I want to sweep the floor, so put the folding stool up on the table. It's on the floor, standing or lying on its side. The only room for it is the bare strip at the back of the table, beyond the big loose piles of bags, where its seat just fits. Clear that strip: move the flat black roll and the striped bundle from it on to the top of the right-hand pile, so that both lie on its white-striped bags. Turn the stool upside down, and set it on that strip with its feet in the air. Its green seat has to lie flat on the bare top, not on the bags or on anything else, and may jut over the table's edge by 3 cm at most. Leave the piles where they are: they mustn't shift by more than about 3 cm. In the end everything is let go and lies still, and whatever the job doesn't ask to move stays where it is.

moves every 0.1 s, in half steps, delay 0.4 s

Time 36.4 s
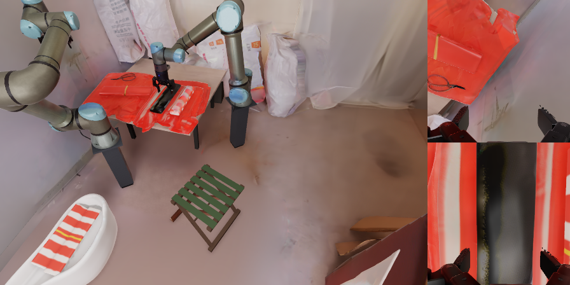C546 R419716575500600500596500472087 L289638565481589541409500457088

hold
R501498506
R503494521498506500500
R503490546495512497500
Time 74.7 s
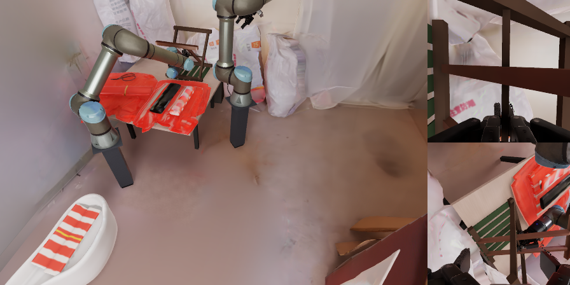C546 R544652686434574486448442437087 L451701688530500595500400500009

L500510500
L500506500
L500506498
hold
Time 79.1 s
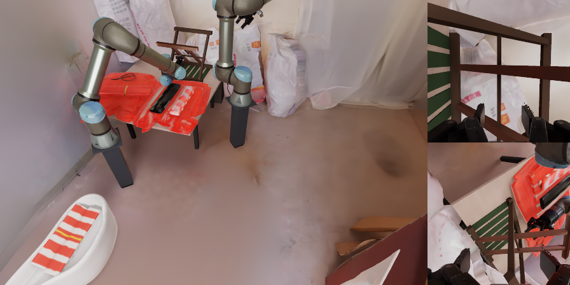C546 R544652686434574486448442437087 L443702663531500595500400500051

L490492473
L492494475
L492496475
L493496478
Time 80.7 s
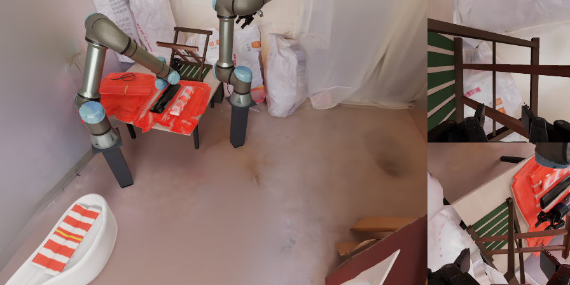C546 R544652686434574486448442437087 L438699648531500595500400500051

L497498495
L497498495
L499498496
L499500496
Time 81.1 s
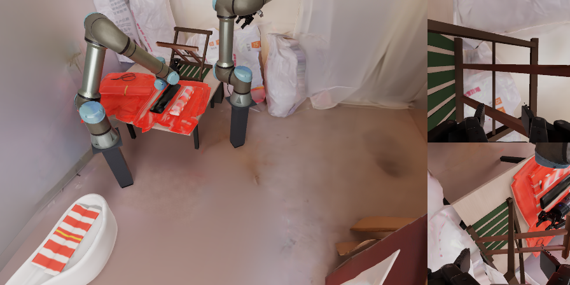C546 R544652686434574486448442437087 L438699646531500595500400500051

L499500496
L497498495
L498498493
L497498495
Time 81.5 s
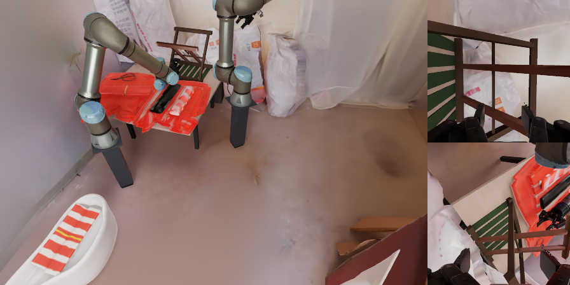C546 R544652686434574486448442437087 L438699645531500595500400500051

L499500496
L499498496
hold
hold
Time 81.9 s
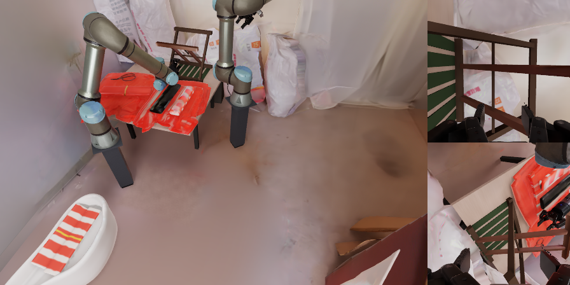C546 R544652686434574486448442437087 L437699644531500595500400500051

hold
hold
hold
hold
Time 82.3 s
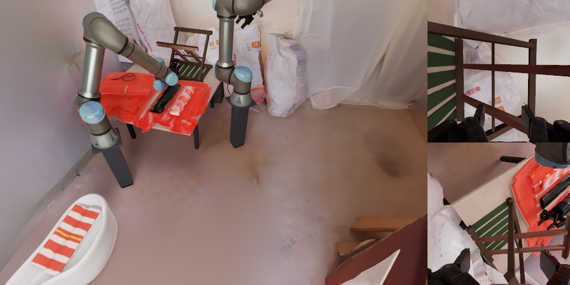C546 R544652686434574486448442437087 L437698644531500595500400500051

hold
hold
hold
hold
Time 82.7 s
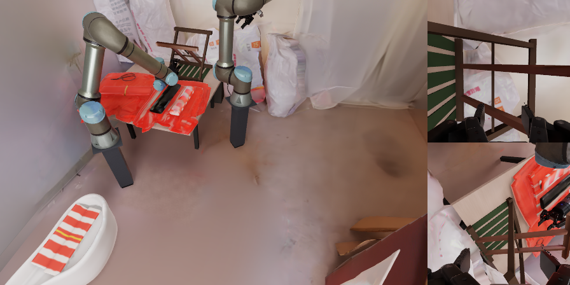C546 R544652686434574486448442437087 L437698644531500595500400500051

hold
hold
hold
hold
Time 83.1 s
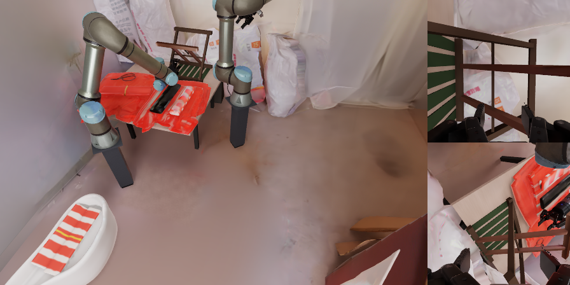C546 R544652686434574486448442437087 L437698644531500595500400500051

done
